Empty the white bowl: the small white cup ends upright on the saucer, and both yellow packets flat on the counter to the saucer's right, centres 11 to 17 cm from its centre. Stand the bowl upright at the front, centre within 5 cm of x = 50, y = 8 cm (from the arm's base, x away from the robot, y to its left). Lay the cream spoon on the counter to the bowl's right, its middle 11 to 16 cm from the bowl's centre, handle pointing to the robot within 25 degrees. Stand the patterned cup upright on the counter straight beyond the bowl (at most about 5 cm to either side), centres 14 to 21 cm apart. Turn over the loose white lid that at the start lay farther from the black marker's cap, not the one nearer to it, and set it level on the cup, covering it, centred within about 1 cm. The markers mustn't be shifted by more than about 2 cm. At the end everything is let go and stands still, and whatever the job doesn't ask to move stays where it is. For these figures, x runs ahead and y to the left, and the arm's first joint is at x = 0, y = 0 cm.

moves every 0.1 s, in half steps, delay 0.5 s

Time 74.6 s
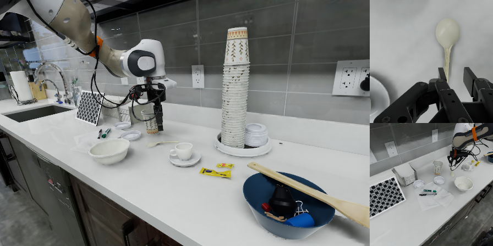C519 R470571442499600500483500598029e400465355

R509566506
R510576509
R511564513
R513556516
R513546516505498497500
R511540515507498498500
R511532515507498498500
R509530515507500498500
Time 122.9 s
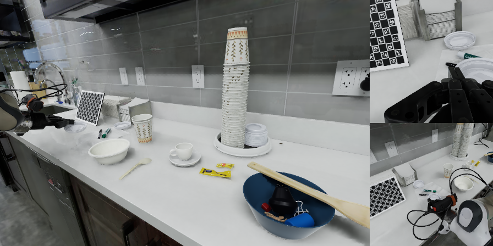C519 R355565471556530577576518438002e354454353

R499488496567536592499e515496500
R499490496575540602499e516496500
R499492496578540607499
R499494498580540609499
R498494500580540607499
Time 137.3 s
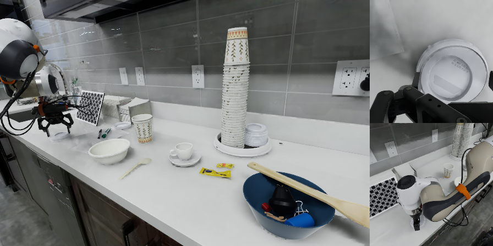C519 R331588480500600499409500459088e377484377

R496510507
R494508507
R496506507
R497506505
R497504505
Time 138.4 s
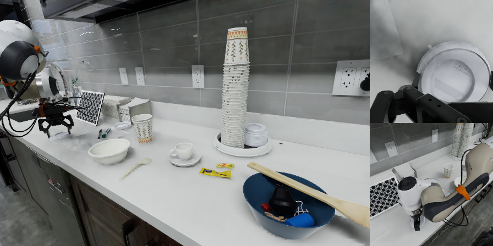C519 R331590481500600500409500459088e377485377

R503504497
R503504497498500500492
R503504497498500500492
R503504497498500500493
R503504497
R503504497
R503504497
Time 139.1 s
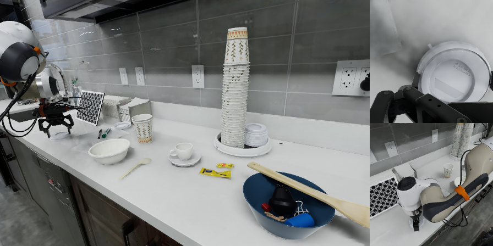C519 R330590481499600500409500459088e377486378

R503504497
R503504497
R503504497
R503502497
R503498497
R503496497
R503496497
R503494495
R503494495
R501492494
R501492494
R502490492
R502488492
R506468491498504500490
R509448490498506500490
R533434484496512499490
R558424476496514499490
R568422470496514499490
R578424460496516501490
R583430449494516500490
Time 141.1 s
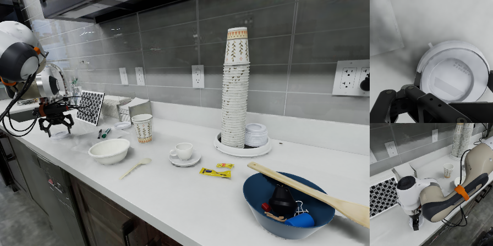C519 R330589483499600501408500460084e377485377

R585432441493516502490
R586432439494516500490
R586432437494516500490
R584432437494516500490
R584434437494516500490
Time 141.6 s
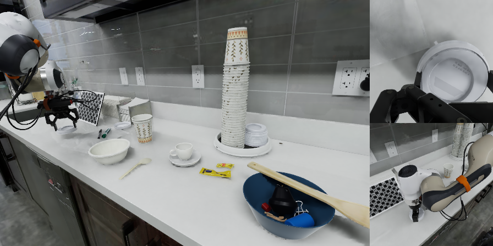C519 R342581484500600503405501469084e381480374

R584436437494516500490
R582438436494516500490e512430435
R582440436494516500490e510432437
R584442437494514500490
R586444437494512500490
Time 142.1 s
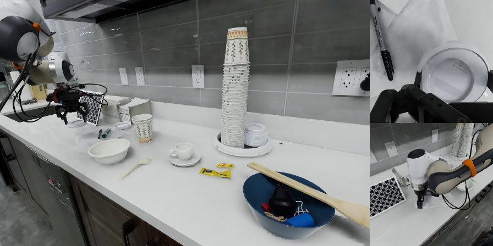C519 R359572481500600502402500479084e388473368

R590448438494510500490
R590452438496510501490
R588454440496510501490
R588456440496512501490
R585456441494512500490
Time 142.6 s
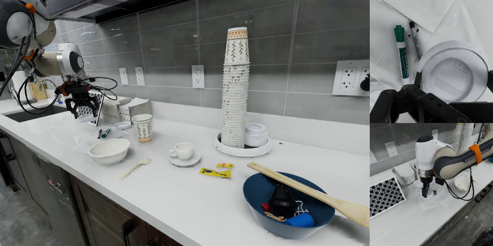C519 R374566477500600502400500490084e392467362

R585458441494512500490
R583458443494512500490
R582460445495512503490
R584460445495512503490
R584462447495512503490
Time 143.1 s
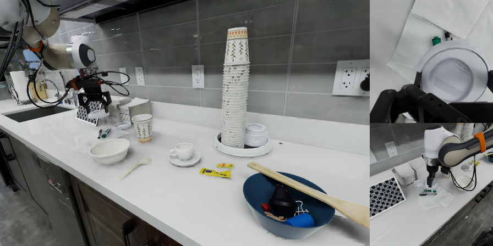C519 R392560473500600502400500501084e396463356

R583462449495512503490
R582462453497510503490
R577462456497510505490
R570462460497508505490
R559464463497508505490e496484483
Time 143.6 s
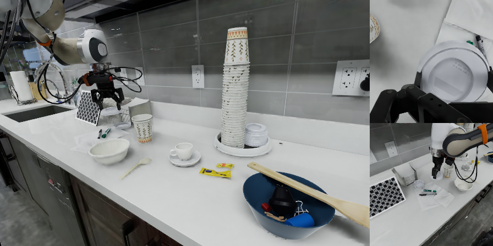C519 R413556468501600502401501513084e399461351

R545466468497506505490e493486486
R530470471497502505490
R519470474497500505490
R510472476497500505490
R508472477
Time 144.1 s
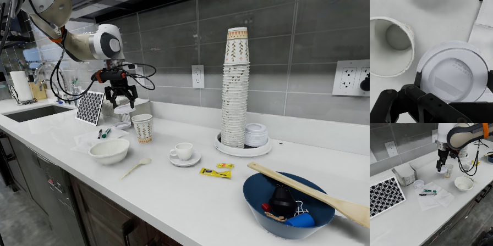C519 R428553464502600502402502522084e402461348

R505474479497498505490
R505474479497498505490
R505474479497498505490
R505476479497498505490
R501478482499498506490
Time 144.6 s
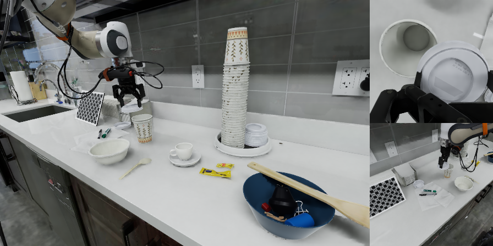C519 R437552462502600501404501527084e403461348

R494480482498496508490
R490480483498496508490
R490480483498496508490
R490480483498496508490
R490480483498496508490
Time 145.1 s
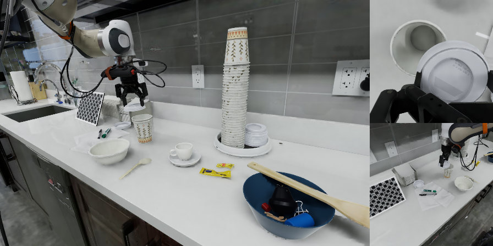C519 R440551461503600501404502529084e403461347

R491482485499496506490
R493484488
R494490492
R493496494
R495502497
R497506497
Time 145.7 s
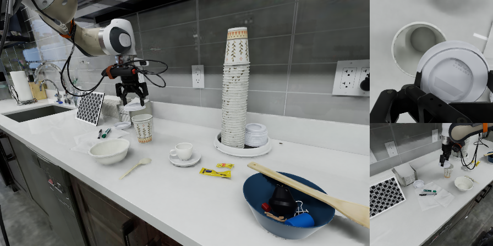C519 R440550460500600500404500528084e403461347

R499506498
R499506498
R500504498
hold
hold
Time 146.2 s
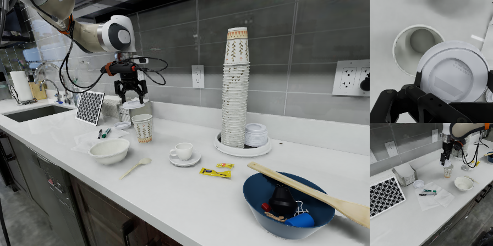C519 R439548459499600500404499527084e403460346

hold
hold
hold
hold
hold
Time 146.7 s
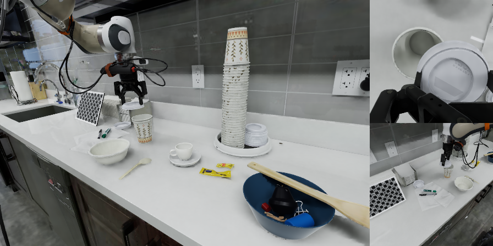C519 R439548458499600500404499527084e403460346

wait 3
R513508491
R525514482
R538522471
R544524466
R536520472
R531516475
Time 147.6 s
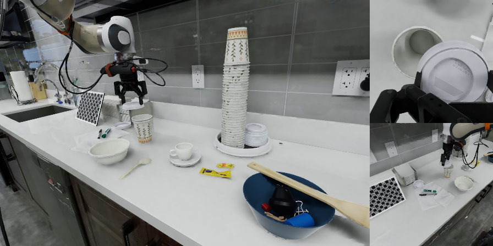C519 R439549458499600500404499527084e403459346

R524512479
R521510483
R518508486
R513510491
R508514494
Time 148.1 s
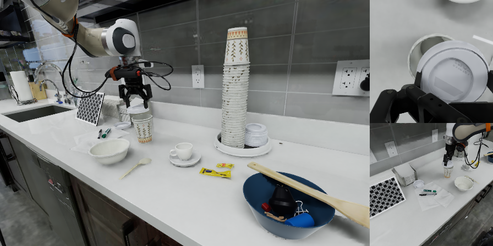C519 R446552453499600500404499529084e405459344

R505516497
R504518499
R504520499
R506514501
R506510501
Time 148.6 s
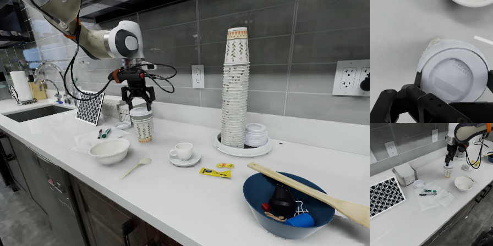C519 R448554451499600500404499529083e406459343

R507506504
R507504504
R507504504
R507504504
R505504503
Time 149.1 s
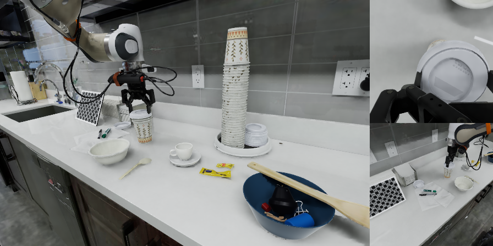C519 R448557450499600500404499528083e406459342

R503504505
R500504506
R500502506
R500502506
R503500505
R503500503
R505500503
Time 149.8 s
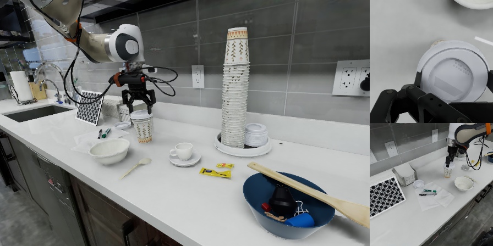C519 R449557450499600500404499527083e406459343

R503500503
R503500505
hold
hold
hold
hold
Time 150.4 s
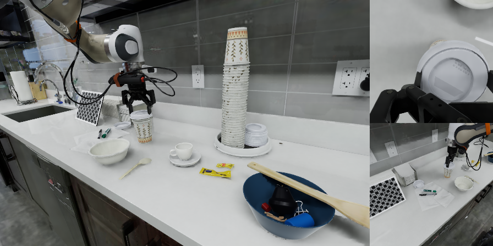C519 R449557450499600500404499527083e406459343

hold
hold
hold
hold
hold
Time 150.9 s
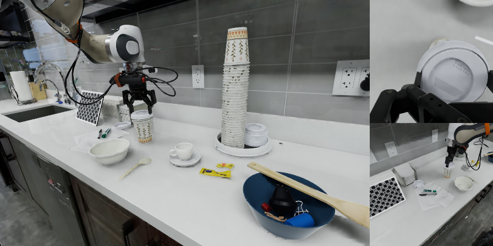C519 R449558451499600500404499527083e406460343

R497500495
R497500495
R497502495
R497504495
R497506495
R497510495
R497508495
R497508495
R497506495
R497504495
R497504495
R497504495
R497504495
R499502496
R499502496
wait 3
R502498500500500498514
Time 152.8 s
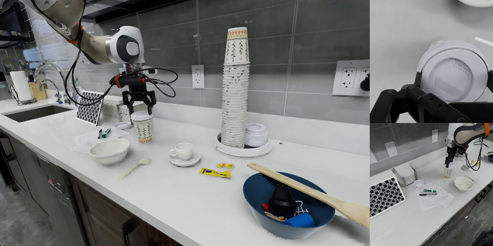C519 R449559451499600500404499527083e407460343

R502498500500500498505
R500498500500502498505
hold
hold
hold
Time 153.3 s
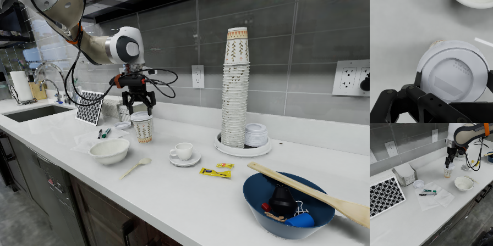C519 R449559451499600500404499527083e407460343

hold
hold
hold
hold
R500478500
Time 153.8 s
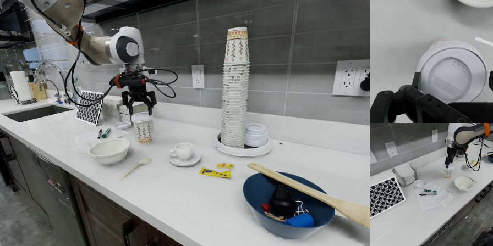C519 R449559451499600500404499527088e406460343

R500460500
R493430502
R485406502
R475394502
R470392505499500506500
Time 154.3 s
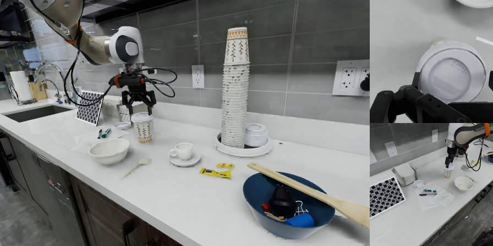C519 R449559451500600500404500528088e406459343

R474424504498500508500
R481456503498500510500
R487484503498500510500
R491498504499500512500
R490500506499500512500
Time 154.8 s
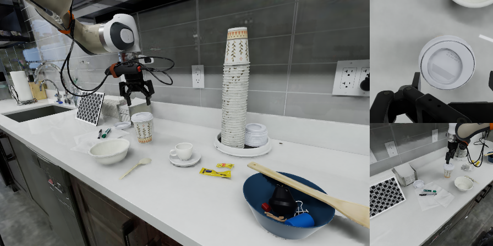C519 R448546451504600501404503527088e403456341

R490500506499500512500
R494498507499500510500
R498500510500498506500
R500500508
R500502506
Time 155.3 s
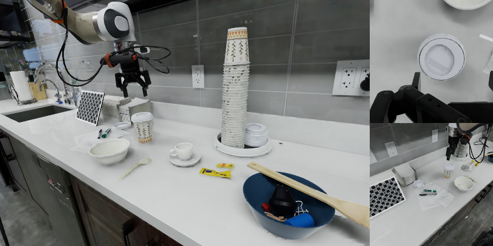C519 R446539451504600500404504527088e400454340

R499502504
hold
hold
hold
hold
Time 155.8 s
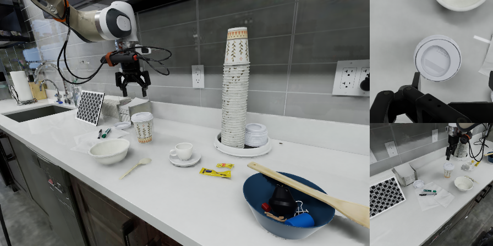C519 R445539451500600500404500528088e401455340

hold
hold
hold
hold
hold
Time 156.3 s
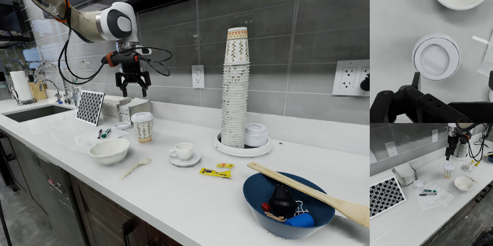C519 R445539452499600500404499527088e401455341

hold
hold
hold
hold
hold
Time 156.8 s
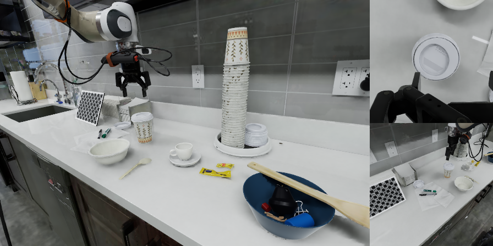C519 R445539452499600500404499527088e401455341

hold
hold
hold
hold
hold
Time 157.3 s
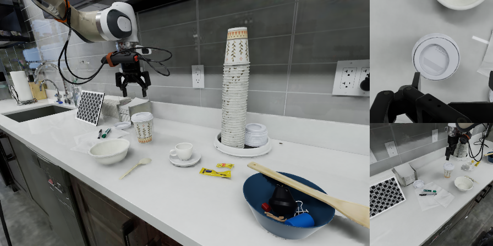C519 R445539452499600500404499527088e401455341

hold
hold
hold
